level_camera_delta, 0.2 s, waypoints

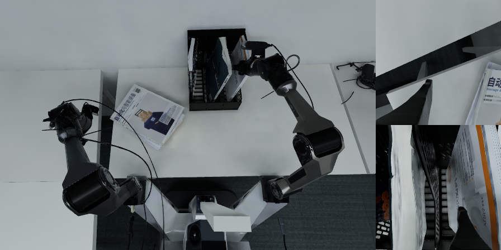R 224 674 488, -9 82 56, 100 10 1, 33. L -405 724 255, -21 96 17, 29 -10 95, 101. Camera 901, -1 94 34, 100 2 0

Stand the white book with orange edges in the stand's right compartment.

R501484486504499500505 L500500500
